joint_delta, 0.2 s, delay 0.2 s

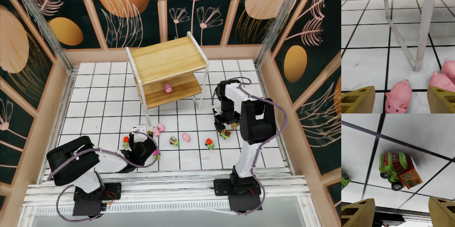R joints 8 109 76 -78 6 -15, 255 -296 65, -35 -15 -92, 38 -92 1, 53. L joints -61 89 20 27 -52 -34, 255 114 60, 91 -2 -41, -2 -100 -1, 51. Camera -178 -9 967, 51 -2 -86, -3 -100 0

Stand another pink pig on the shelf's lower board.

R464529531461421677501 L500500500500500500499
